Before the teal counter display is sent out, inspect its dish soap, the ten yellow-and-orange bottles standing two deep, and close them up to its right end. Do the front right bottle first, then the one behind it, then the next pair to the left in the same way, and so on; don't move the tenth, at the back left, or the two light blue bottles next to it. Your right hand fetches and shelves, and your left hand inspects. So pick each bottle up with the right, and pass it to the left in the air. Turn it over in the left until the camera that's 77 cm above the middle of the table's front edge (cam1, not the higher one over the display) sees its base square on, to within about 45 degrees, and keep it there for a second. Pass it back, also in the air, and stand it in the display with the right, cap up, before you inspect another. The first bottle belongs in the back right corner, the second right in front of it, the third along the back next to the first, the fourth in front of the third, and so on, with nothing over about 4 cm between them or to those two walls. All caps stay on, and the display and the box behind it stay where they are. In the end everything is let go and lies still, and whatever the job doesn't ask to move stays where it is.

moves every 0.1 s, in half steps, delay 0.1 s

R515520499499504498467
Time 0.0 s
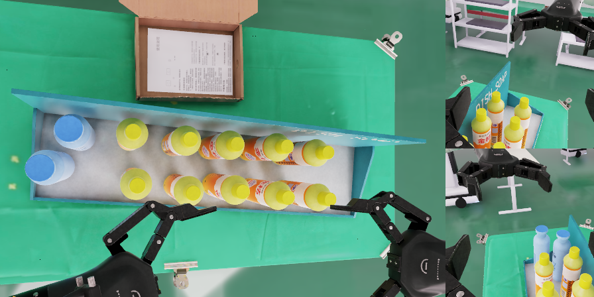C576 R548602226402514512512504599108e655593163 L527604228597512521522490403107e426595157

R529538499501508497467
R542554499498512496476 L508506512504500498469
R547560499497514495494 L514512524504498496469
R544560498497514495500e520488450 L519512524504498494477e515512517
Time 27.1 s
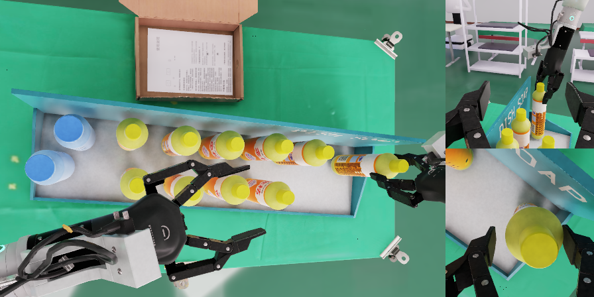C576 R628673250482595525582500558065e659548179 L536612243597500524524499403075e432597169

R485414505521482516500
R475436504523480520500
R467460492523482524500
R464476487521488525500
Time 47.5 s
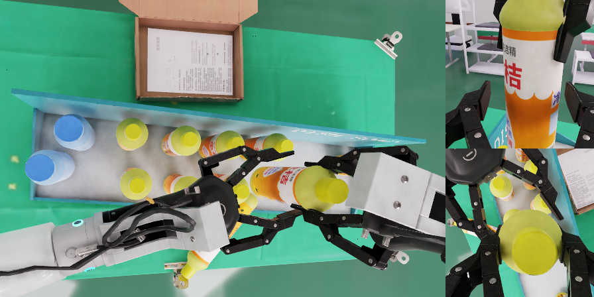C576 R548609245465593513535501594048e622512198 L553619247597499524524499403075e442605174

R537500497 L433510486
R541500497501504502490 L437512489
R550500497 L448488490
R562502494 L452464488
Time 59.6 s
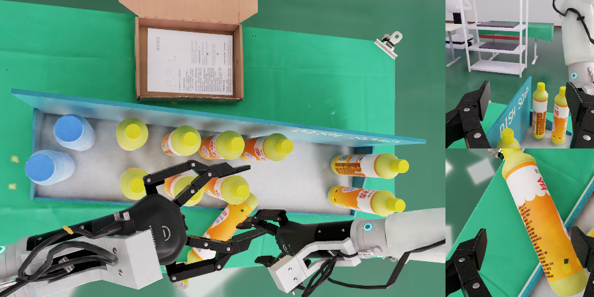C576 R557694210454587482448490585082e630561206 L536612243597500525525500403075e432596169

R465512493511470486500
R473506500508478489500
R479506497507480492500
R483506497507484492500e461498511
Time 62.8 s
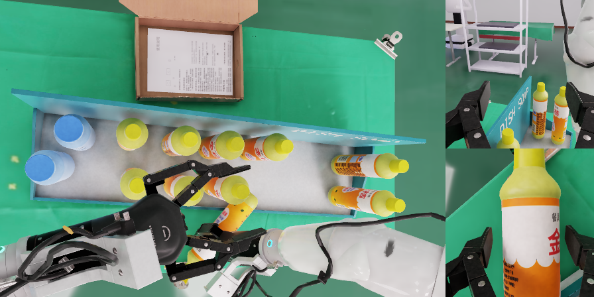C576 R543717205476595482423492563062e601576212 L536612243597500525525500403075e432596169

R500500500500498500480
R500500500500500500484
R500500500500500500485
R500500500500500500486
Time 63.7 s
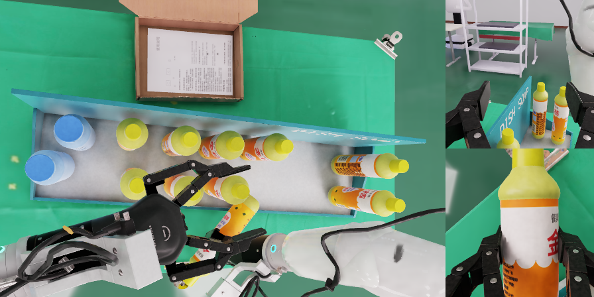C576 R543710203475595480423493563047e604572213 L536612243597500525525500403075e432596169

R519396533487524520490
R521402530483526524490
R516444523489520514490
R512484514497510504490
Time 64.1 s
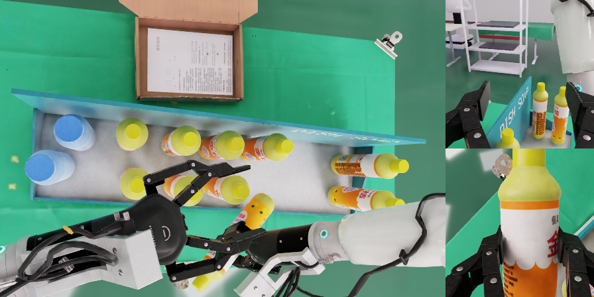C576 R545691207460588476433489573047e622567210 L536612243597500525525500403075e432596169

R498496501
R496496500
R496496502
R496496502
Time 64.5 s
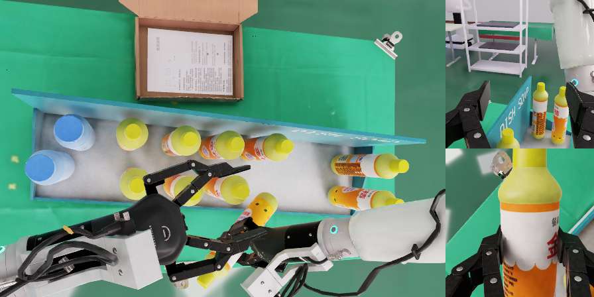C576 R546691208459588477435489575047e624567209 L536612243597500525525500403075e432596169

R496496502
R498498501
R498498501
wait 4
R503470510499504498490
R505438520501504497490
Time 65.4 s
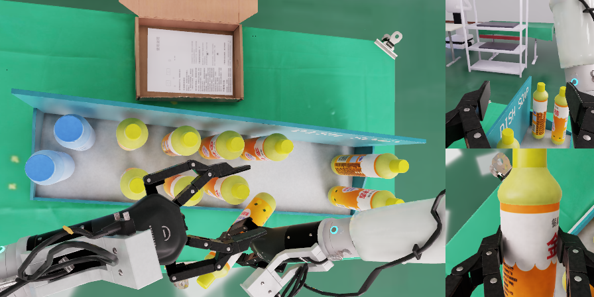C576 R546689208458588476435490575047e625565209 L536612243597500525525500403075e432596169

R512410532503506496490
R517394538503508496490
R519386542502510499490
R517384543502512499490
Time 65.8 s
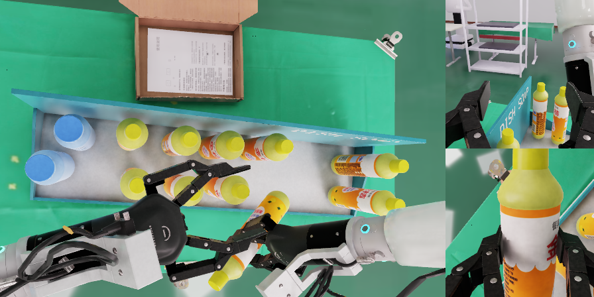C576 R548671213459589478439491579047e628553208 L536612243597500525525500403075e432596169

R520386541499516503490
R521386539498518505490e536456473
R528388538495524512490e549474464
R528390533493526517490
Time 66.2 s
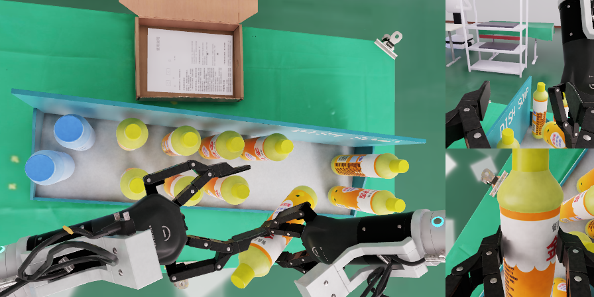C576 R551648219454587481449492585047e634542204 L536612243597500525525500403075e432596169

R529410528490530521490
R524424522490528525490
R523444515490528529490
R520454513488528530490
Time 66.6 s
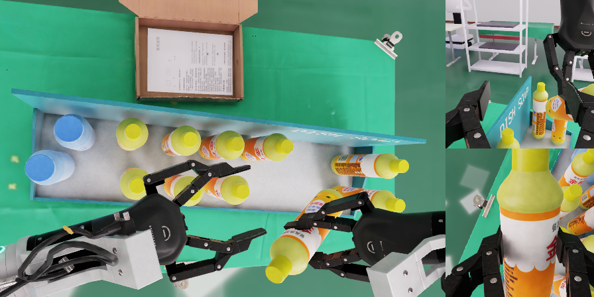C576 R555630224438577486467491594047e645542195 L536612243597500525525500403075e432596169

R520466508488526530490
R515468508492524533490
R515474508492524533490
R514478511490526534490
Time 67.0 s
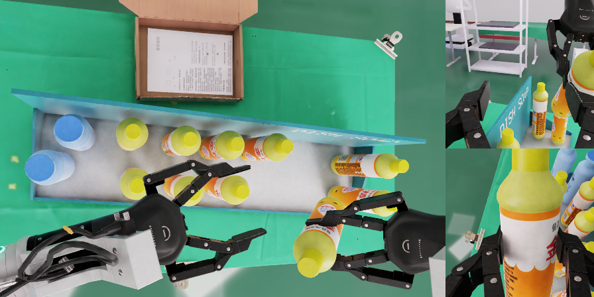C576 R558622226420560494485490598047e656550185 L536612243597500525525500403075e432596169

R508480512492524533490
R506482513492524533490
R500484518493522535490
R496486520495522534490
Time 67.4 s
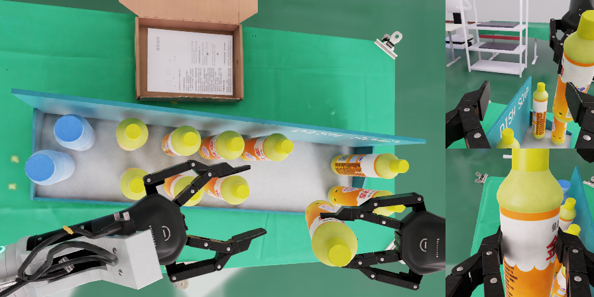C576 R559616229408539506503492600047e661559176 L536612243597500525525500403075e432596169

R487488522495520536490
R481488525495520536490
R471492532495518536490
R465492529497516535490
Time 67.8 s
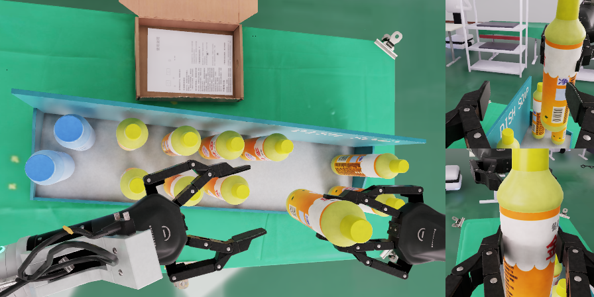C576 R556613236403515520520494598047e662569172 L536612243597500525525500403075e432596169

R472496516498510523490
R476498510497506517490
R479492517502506517490
R479488515502506517490
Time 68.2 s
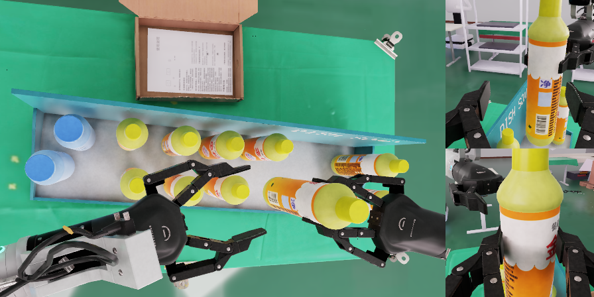C576 R552612242404500528528497596047e658579172 L536612243597500525525500403075e432596169

R479492506501504515490
R483492506499502512490
R485492505501502511490
R485488505501502511490e485530496
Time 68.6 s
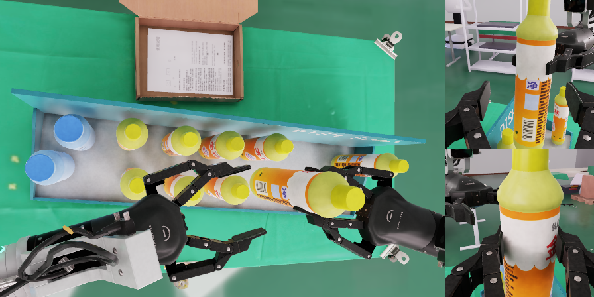C576 R549611245406492532532499595047e655586173 L536612243597500525525500403075e432596169

R485490505501502511490
R487494504502502508490
R488494499501500506490
R494490496
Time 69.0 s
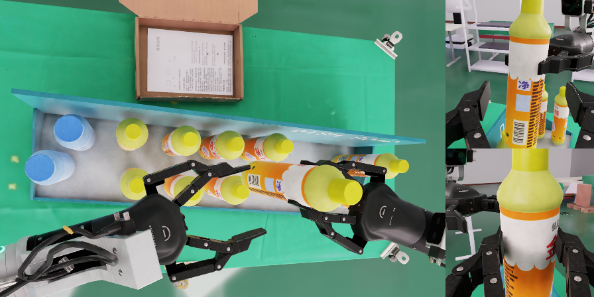C576 R547611247407488534534499594047e652590173 L536612243597500525525500403075e432596169

R496492496
R498492496
R498492496
R496492496
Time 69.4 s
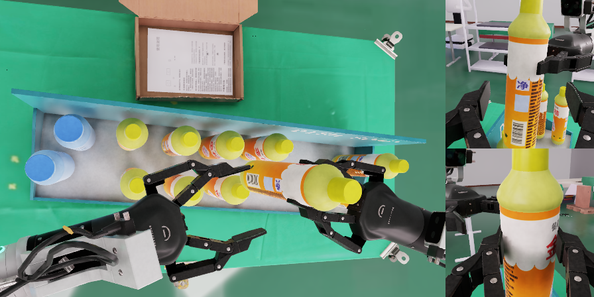C576 R547611247407487534534499594047e652591173 L536612243597500525525500403075e432596169

R496494497
R498496496
hold
hold
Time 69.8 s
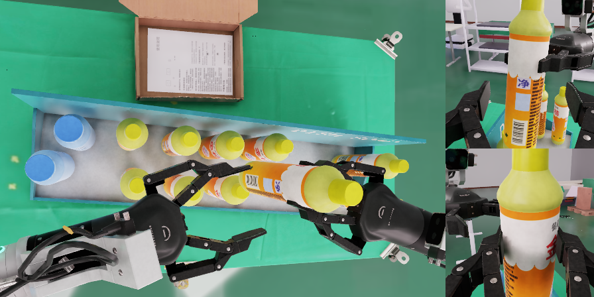C576 R547610246407486534534500594047e652591173 L536612243597500525525500403075e432597169

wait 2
R500500500497500495490 L520522504
R500500500494500487490 L540542509
R505502502496500488490 L539534503
R509504504498502487490 L549520505
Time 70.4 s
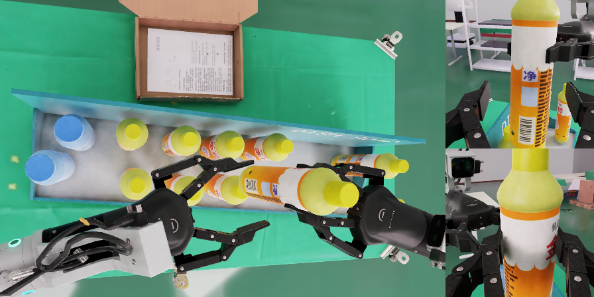C576 R546609246406490533533501594047e655587172 L540617244597501525525500403075e435599171

R504508503495502485490 L560518513
R504502500496500488490 L551512504
R507502505498502487490 L544504503
R504506504497502486490 L546504508
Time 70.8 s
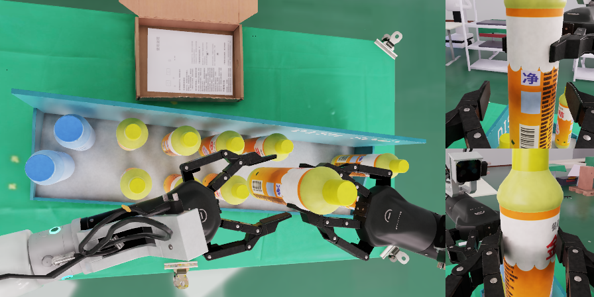C576 R546610246406499534534501594047e659581171 L549620246597500525525500403075e439602173

R505502502498500492490 L539502503
R507502505 L522500500
R504504503 L509500500499502498460
L504500500499502498460
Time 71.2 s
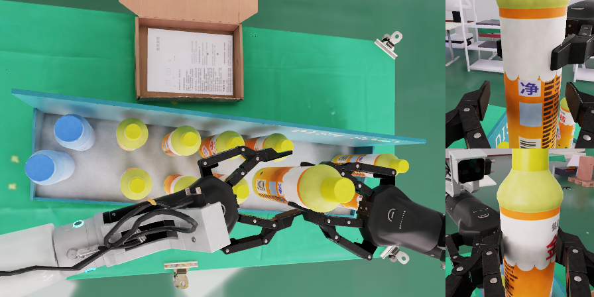C576 R547610246406503534534500594047e660577170 L554621247597500525525499403070e441604174

L504496498500500500468
L504496503500500500485
R498502496 L501496502500500500486
R498502496 L503496501502500499487
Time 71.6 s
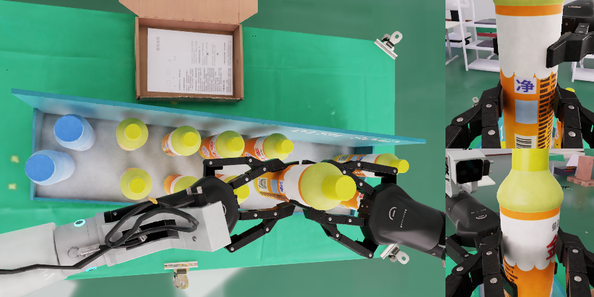C576 R547610247406503535535500594047e660577170 L554621247597501524524499403046e442604175

R496502497 L503496501502500499488
R496502497 L503496501
R498502496500500500527 L503496501
R500500496500500500527 L503496501
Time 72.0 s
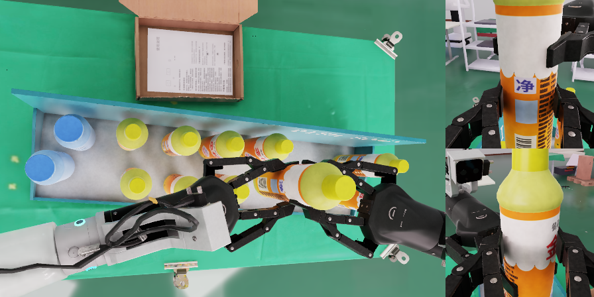C576 R547610247406503534534500594049e660577170 L554621247597500524524499403045e442604175

R506502495500500500520 L501496502
R519508502501502497505 L500494500
R545512496 L502494499
R567512487 L502494499
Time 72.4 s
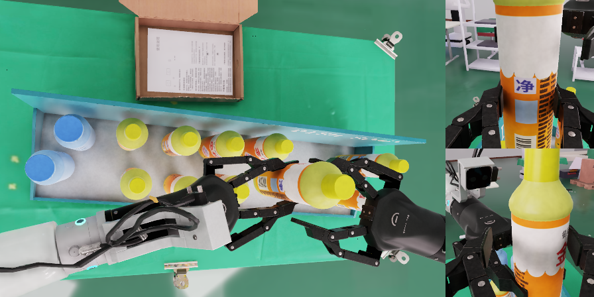C576 R548608244406502533533500594072e661577169 L554621247597501524524499403045e442604175

R553516494 L500496500
R555516497496502493500 L500496500
R567512496495502489500
R571512503498504487500
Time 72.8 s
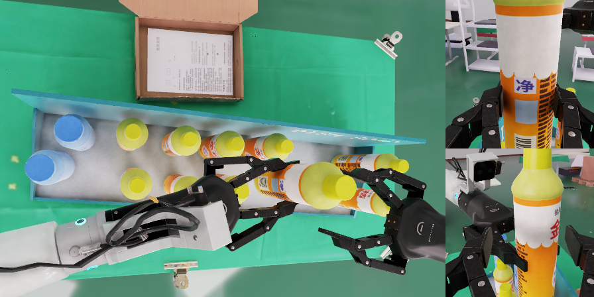C576 R558608241405504532532501595072e663574166 L555621247597500524524499403045e442604175

R554510514496502478500 L500498500467500492490
R542510522490502467500 L500498500437500485490
R537494529495502462500 L496502502417500481490
R532492529497502462500 L495502503402498477490
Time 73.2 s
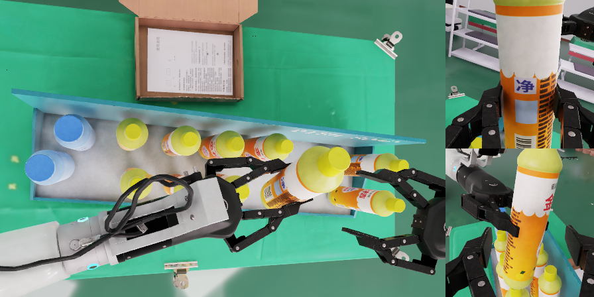C576 R566611241407522530532504595072e666565164 L555621247597500524522465409045e442603176

R521488528497502462500 L496502504399498477490
R512486528497502463500 L495502503398500475490
R507482528500498464500 L496504504398500475490
R504484525498496465500 L496500504399500477490
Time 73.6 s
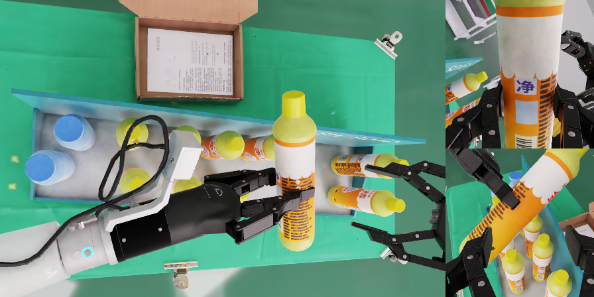C576 R569611243416547527532504595072e666553165 L555621247597500524509408462045e440600177

R498482519498494465500 L496500502399500477490
R497484513496494466500 L496500504399498477490e491490500
R497484508496494464500 L496502502398498475490
R499486507496494464500e452442562 L496504500398500475490
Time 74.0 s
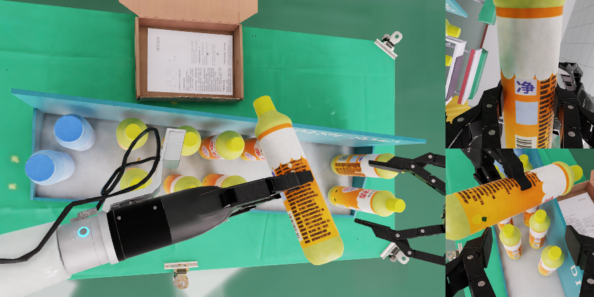C576 R569610243430568520530503595072e661543175 L555621247597500524490409539045e439597178

R497486504496494466500e445440561 L496504500411500479490
R497490499494494465500 L496498504429500484490
R498490496495496467500 L495500503462500492490
R495490498496496469500 L496502502493500499490
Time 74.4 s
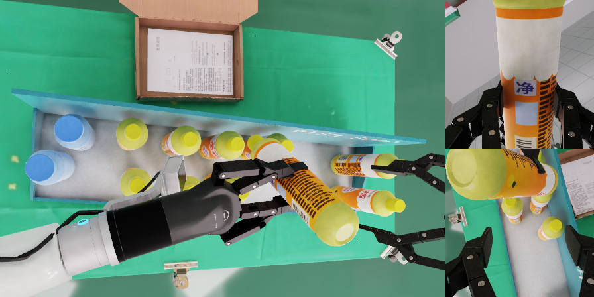C576 R570608241448585513528502596072e650530186 L555621246597500524479449584045e438595179

R496494497497496472500
R496494500497496477500 L496504497
R497494504498498487500 L498504496
R497496508e484478499 L499504498
